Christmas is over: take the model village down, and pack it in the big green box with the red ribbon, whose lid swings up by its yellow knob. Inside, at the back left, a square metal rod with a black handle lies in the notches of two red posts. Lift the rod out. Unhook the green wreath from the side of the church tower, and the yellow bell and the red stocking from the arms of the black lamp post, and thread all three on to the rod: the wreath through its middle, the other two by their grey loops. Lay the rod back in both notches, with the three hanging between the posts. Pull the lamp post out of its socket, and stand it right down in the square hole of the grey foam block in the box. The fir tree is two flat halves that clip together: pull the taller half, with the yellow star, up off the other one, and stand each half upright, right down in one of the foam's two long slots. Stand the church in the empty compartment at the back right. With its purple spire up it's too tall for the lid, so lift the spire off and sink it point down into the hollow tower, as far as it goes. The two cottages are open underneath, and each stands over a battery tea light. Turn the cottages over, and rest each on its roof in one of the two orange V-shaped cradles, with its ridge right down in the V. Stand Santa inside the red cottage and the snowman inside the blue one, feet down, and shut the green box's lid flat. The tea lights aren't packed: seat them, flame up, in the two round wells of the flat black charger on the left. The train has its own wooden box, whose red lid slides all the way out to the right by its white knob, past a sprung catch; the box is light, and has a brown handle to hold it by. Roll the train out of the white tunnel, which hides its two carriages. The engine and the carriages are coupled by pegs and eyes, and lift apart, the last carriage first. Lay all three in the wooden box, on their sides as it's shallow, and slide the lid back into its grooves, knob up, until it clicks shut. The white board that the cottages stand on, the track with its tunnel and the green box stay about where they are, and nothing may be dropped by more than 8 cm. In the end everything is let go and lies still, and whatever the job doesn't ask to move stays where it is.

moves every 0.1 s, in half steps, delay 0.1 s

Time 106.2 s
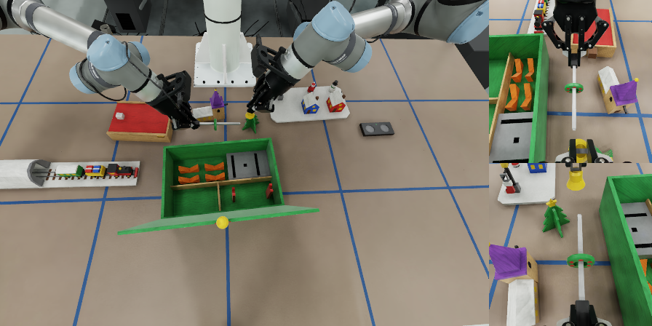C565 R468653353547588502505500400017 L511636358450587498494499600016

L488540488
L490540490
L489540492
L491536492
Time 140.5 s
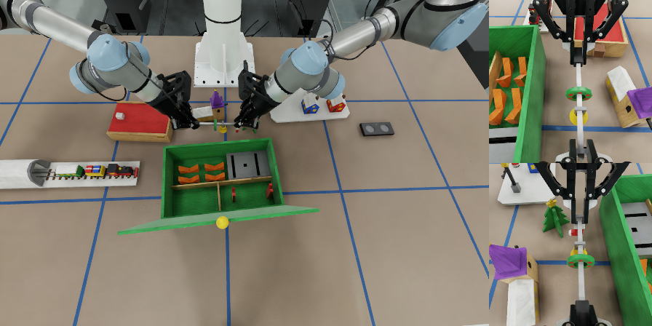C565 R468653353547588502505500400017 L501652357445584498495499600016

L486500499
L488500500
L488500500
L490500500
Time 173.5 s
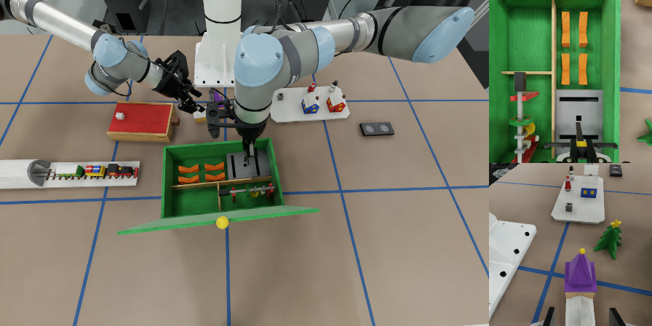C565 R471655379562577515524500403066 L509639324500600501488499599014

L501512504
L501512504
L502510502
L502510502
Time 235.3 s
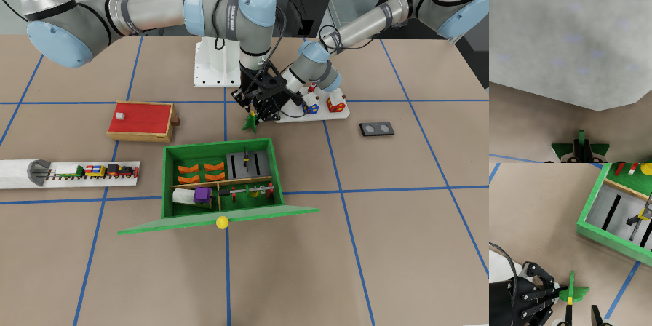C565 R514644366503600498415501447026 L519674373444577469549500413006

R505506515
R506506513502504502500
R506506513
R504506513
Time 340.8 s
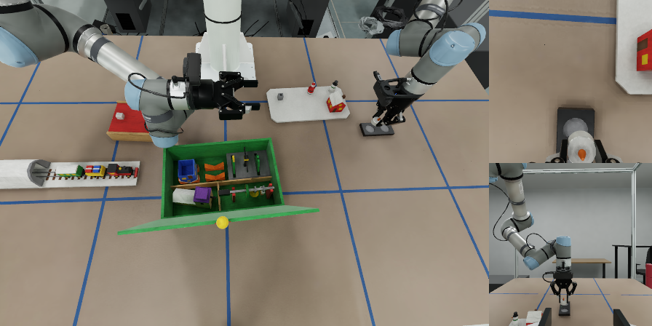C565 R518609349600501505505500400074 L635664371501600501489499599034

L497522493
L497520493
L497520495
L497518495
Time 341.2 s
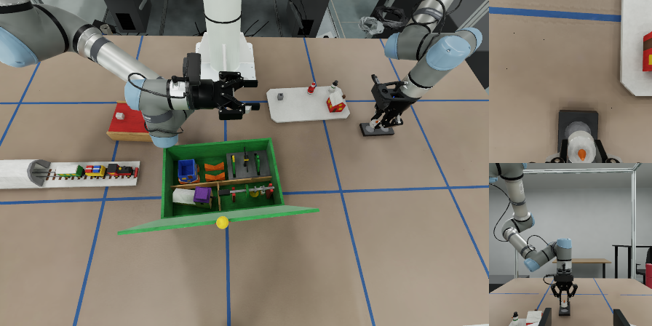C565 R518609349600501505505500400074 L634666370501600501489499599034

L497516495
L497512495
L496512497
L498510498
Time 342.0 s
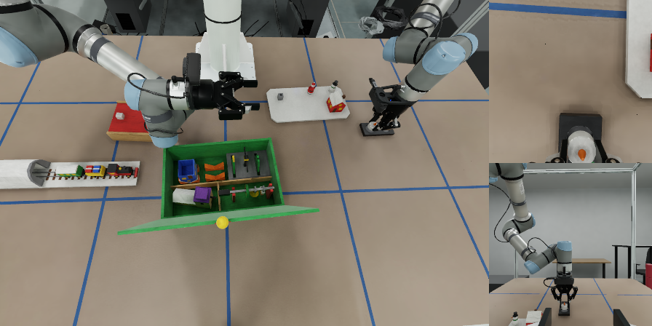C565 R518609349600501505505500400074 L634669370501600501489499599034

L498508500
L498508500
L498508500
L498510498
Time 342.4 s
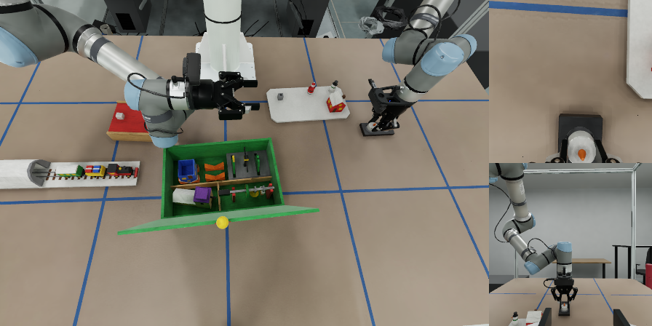C565 R518609349600501505505500400074 L634670370501600501489499599034

L498510498
L498510498
L498508498
L498506500
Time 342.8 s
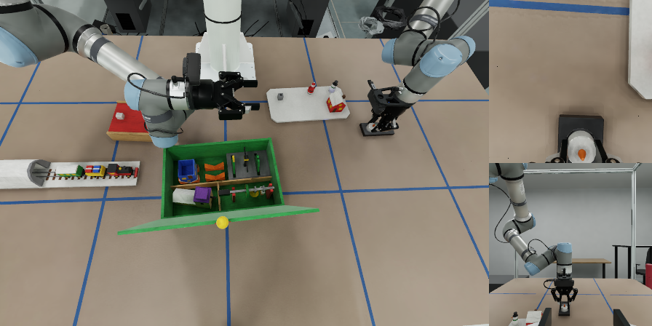C565 R518609349600501505505500400074 L634671370501600501489499599034

L498504500
hold
hold
hold
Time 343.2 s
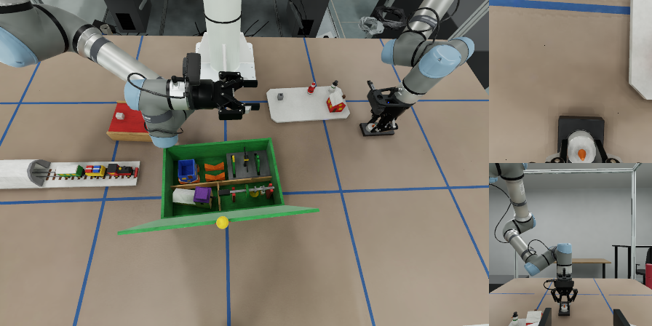C565 R518608349600501505505500400074 L634672370501600501489499599034

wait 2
L500498500500500498514
L500498500500500498514
L500498500500500498514
L498498500500500500514
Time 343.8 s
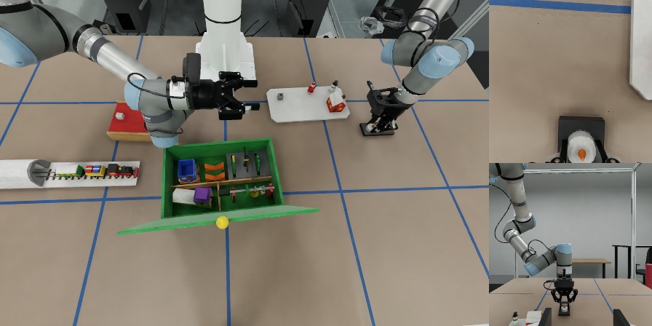C565 R518608349600501505505500400074 L634672370501600501489499599034

L498500500500500500514
hold
hold
hold
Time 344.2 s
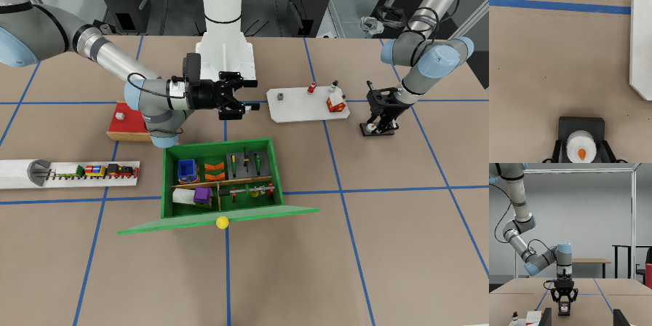C565 R518609349600501505505500400074 L634671370501600501489499599047

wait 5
L502474500
L500448500
L486414512500500500529
L473388524500500500529
L466402530500500500529
L463422534500500500529
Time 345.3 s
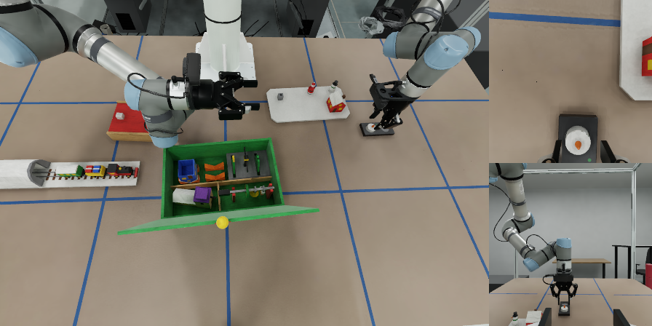C565 R518609349600501505505500400074 L632661371501600501489499599056

L464446532500500500520
L466462532500500500506
L466472532
L466476532
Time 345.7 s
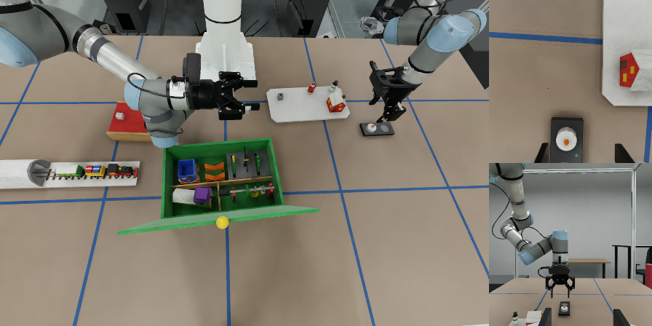C565 R518609349600501505505500400074 L627655375501600501489499599076

L466478530
L466484530
L466488532
L464492532
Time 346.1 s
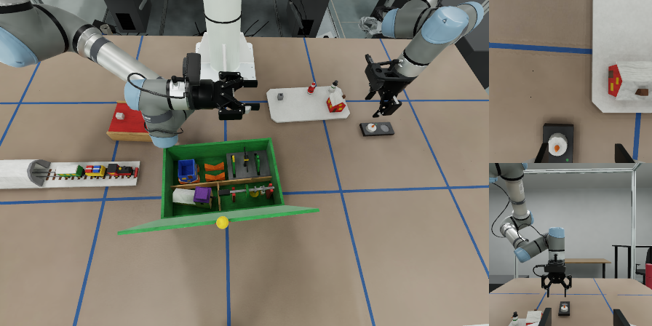C565 R518609349600501505505500400074 L623653379501600501489499599076

L463494534
L463494534
L463496534
L464496532
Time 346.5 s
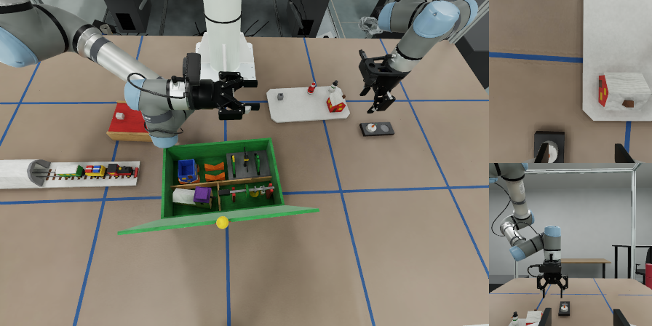C565 R518609349600501505505500400074 L618652383501600501489499599076

L464496532
L464496532
L466498532
L466498532
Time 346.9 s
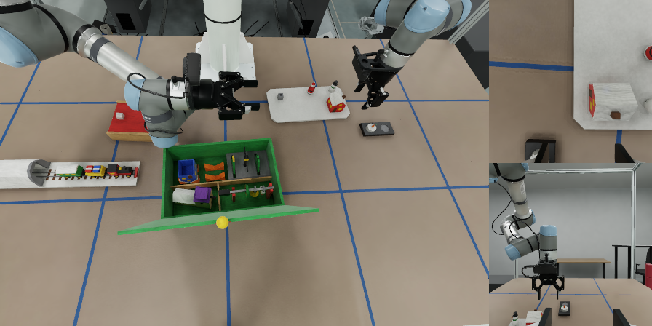C565 R518609349600501505505500400074 L614652386501600501489499599076

L468498529
L471498527500498502500
L473498526
L476498522
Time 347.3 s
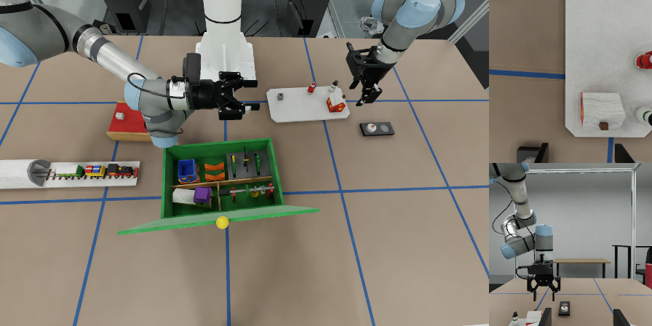C565 R518609349600501505505500400074 L610652390501600501489499599076

L478498520
L483498515
L485498514
L488498512
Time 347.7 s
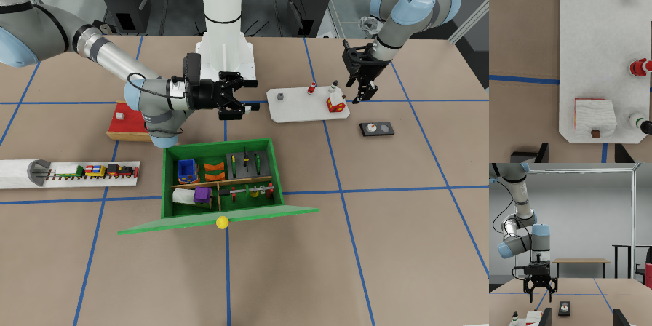C565 R518609349600501505505500400074 L607652392500600501488499599076

L488498512
L488498512
L488500512
L490500510
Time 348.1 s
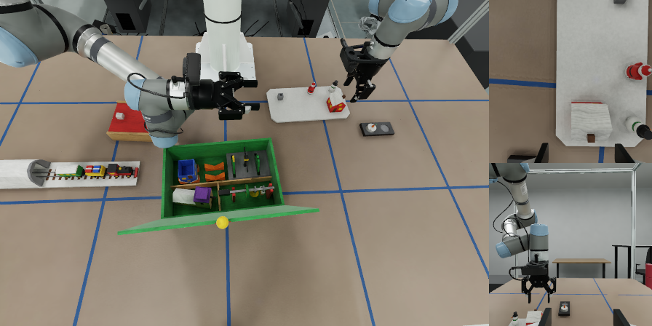C565 R518609349600501505505500400074 L606652393500600501488499599076

L492500511
L492498509
L492498509
L495498507
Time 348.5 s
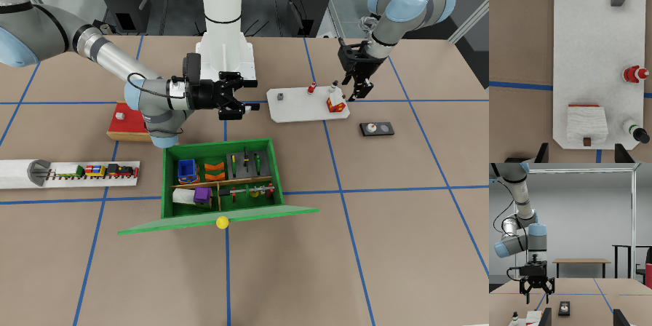C565 R518609349600501505505500400074 L604652394500600501488499599076

L495498507
L495498507
L495498505
L495498505
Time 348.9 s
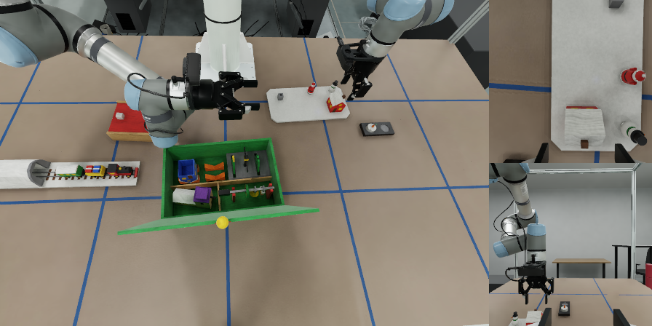C565 R518609349600501505505500400074 L603652395500600501488499599076

L495498505
L495498505
L495498507
L495498507
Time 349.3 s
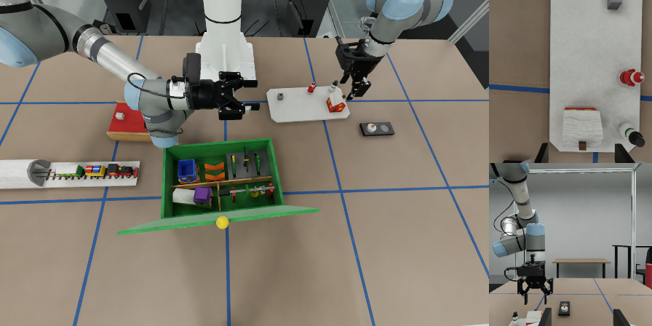C565 R518609349600501505505500400074 L603652396500600501488499599076

L495500507
L497500506
hold
hold
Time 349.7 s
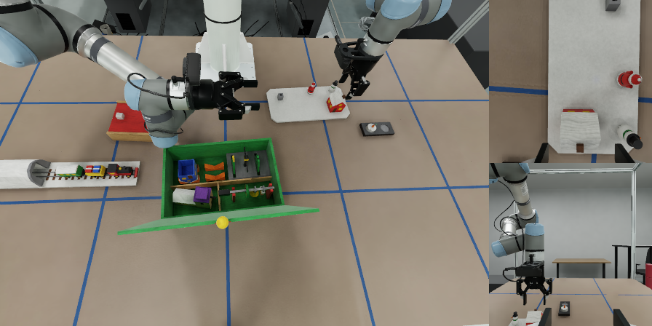C565 R518609349600501505505500400074 L602652397500600501488499599076

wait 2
L502508500
L502518500
L502526498
L500530498
L498526498
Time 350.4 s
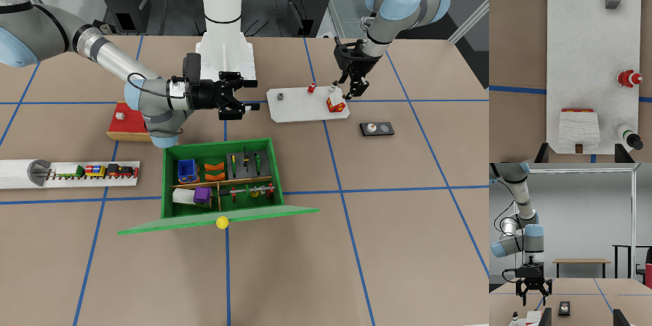C565 R518609349600501505505500400074 L602654397500600501488499599076

L498526498
L498524500
L498524500
L498524500
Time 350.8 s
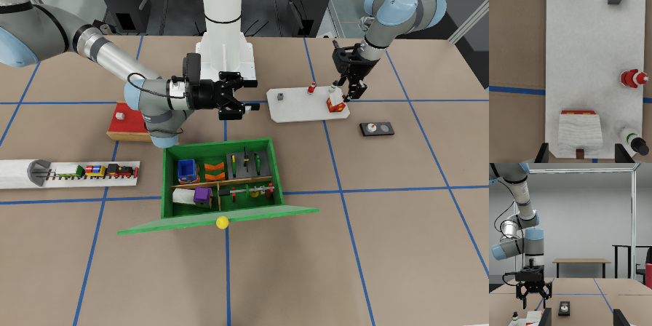C565 R518609349600501505505500400074 L602657397500600501488499599076

L498522498
L498520498
L498518498
L498516498
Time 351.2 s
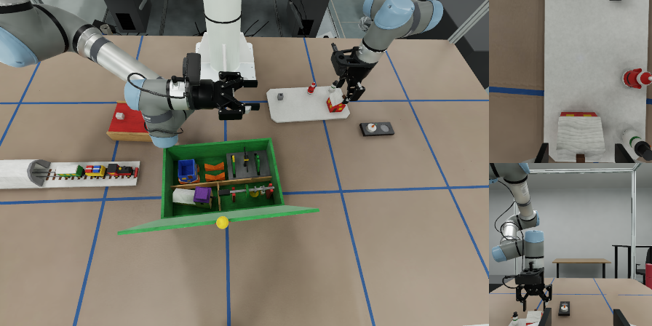C565 R518609349600501505505500400074 L602659397500600501488499599076

L498516500
L498514500
L498514500
L498512498
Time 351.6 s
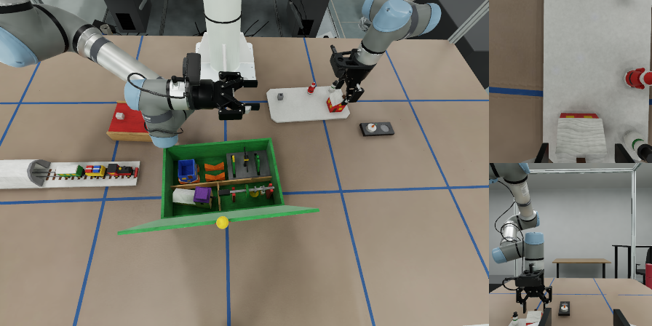C565 R518609349600501505505500400074 L602661397500600501488499599076

L498510498
L498510498
L498510498
L498510500
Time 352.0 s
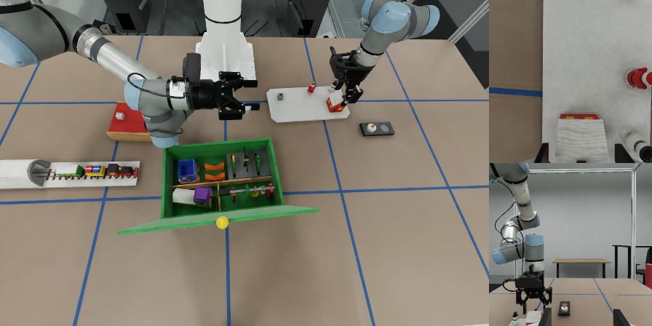C565 R518609349600501505505500400074 L602662397500600501488499599076

L498510500
L498510500
L498510498
L498510498
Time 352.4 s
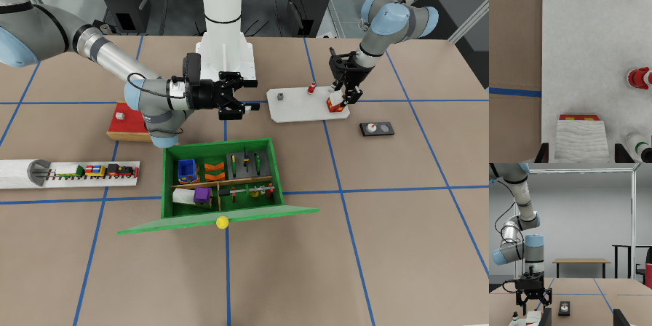C565 R518609349600501505505500400074 L602663397500600501488499599076

L498510498
L498508498
L498506500
L498504500
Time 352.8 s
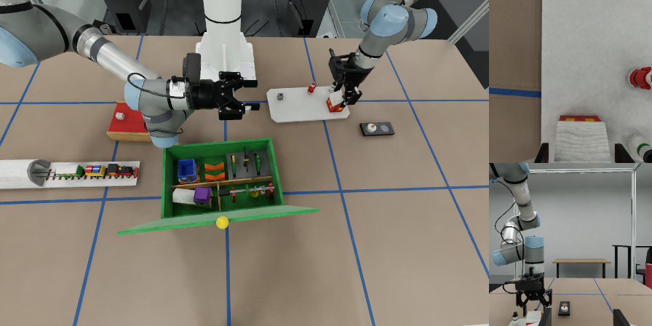C565 R518609349600501505505500400074 L602664397500600501488499599076

L498504500500502500460
L498502500500502500460
L498502498500502500460
hold
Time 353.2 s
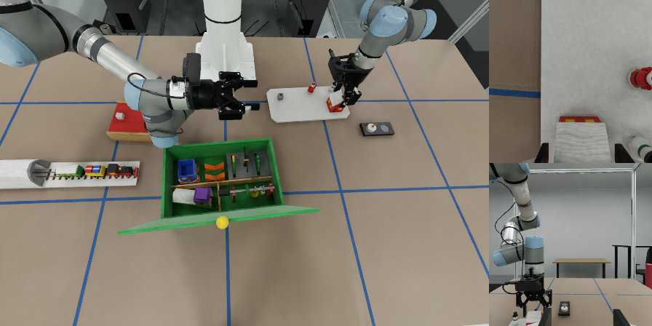C565 R518609349600501505505500400074 L602664397500600501489499599067

L500500500500500500460
L500500500500500500460
L502496500500500500460
L502496500500500500460
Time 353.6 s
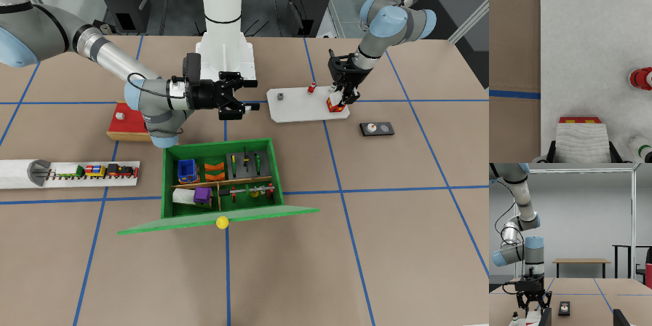C565 R518609349600501505505500400074 L602664397500600501489499599057

L502496500
L502496500
L502496500
L502496500
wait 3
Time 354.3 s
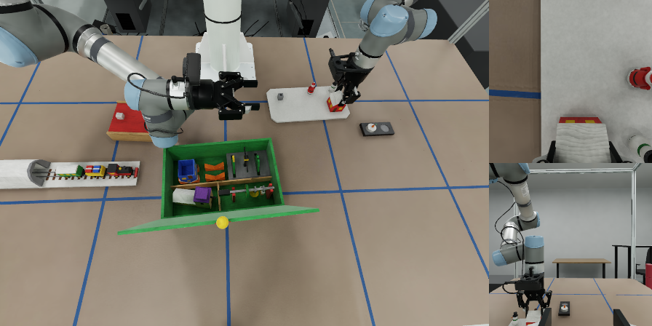C565 R518609349600501505505500400074 L602664397500600501489499599057

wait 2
L500490500
L500478500
L500466500
L500458500
L500456500
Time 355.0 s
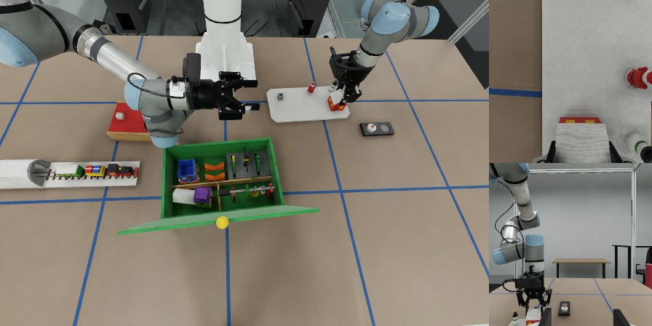C565 R518609349600501505505500400074 L602661397500600501489499599057

L496454497500500502490
L491454496499500504490
L487454494499500506490
L485454493499500508490
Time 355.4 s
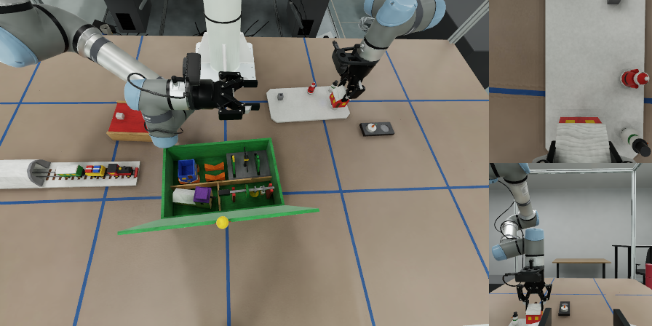C565 R518609349600501505505500400074 L602655396499600500489499599057

L483454493498500510490
L483454493498500510490
L487464495499500508490
L481466492500500510490
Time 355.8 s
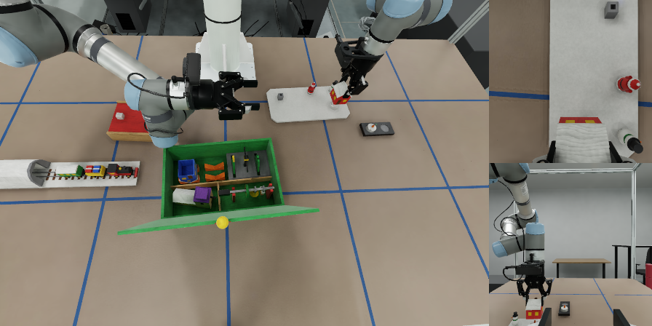C565 R518609349600501505505500400074 L600650396496600500489500599057

L477468490500502512490
L472468489499502516490
L468466486499502518490
L466464486498502520490
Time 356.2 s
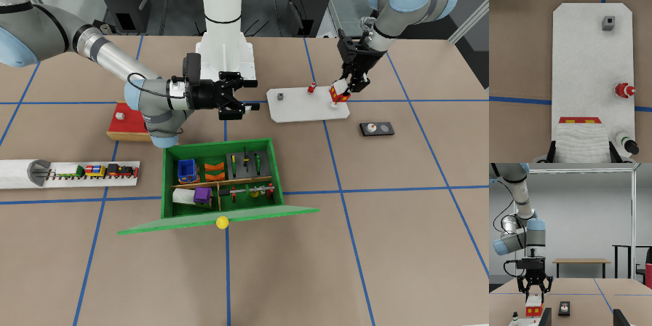C565 R518609349600501505505500400074 L598646395491600500489499599057

L464464485498500520490
L464464485498500520490
L464464485498500520490
L464464485498500520490
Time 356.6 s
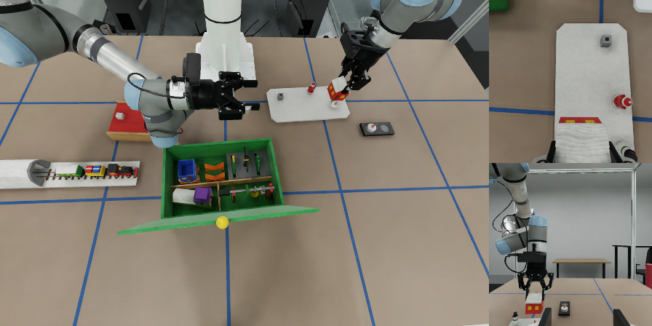C565 R518609349600501505505500400074 L594642393482598499489499599057

L464464483498502520490
L464466483498502520490
L464466483498502520490
L464466483498500520490
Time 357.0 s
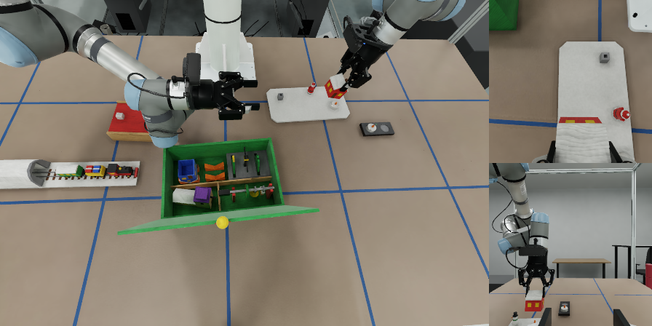C565 R518609349600501505505500400074 L590638391474597499490499599057

L466466486496500520490
L466466486496500520490
L466466486498500520490
L466466484498502520490
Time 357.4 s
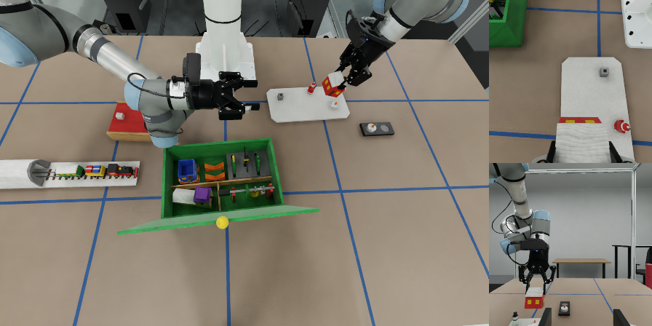C565 R518609349600501505505500400074 L586633389467594498490499599057

L464464483498502520490
L464464483498502520490
L464464483498500520490
L466466486499500518490
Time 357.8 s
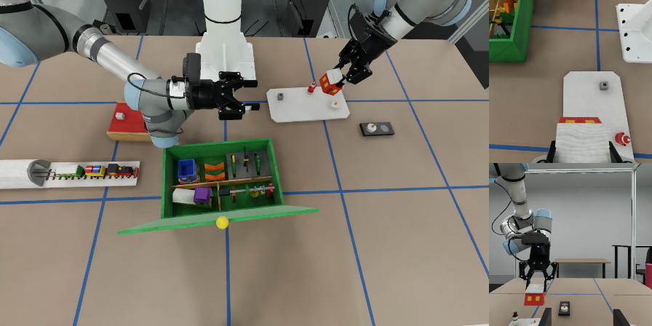C565 R518609349600501505505500400074 L581629388459591497491499600057

L466466484498500520490
L464466483498500520490
L464466483498502520490
L464466483498502520490
